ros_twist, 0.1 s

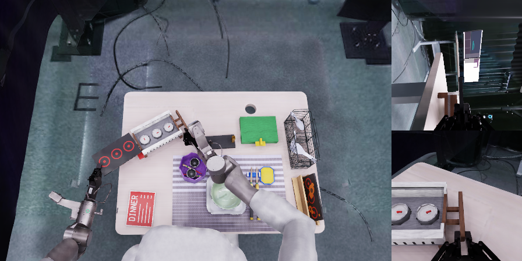R 536 1 47, 76 43 -48, 49 -87 0, 8. L 379 336 72, 98 -19 0, 0 -2 100, 6. Camera 74 -17 1281, 35 -1 -94, -1 -100 1

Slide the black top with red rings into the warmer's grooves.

right_twist: {linear: {x: 0.006, y: 0.001, z: 0.000}, angular: {x: 0.00, y: 0.00, z: 0.00}}
right_gripper: {position: 0.000}
left_twist: {linear: {x: -0.001, y: -0.010, z: -0.008}, angular: {x: 0.00, y: 0.00, z: 0.00}}
left_gripper: {position: 0.000}
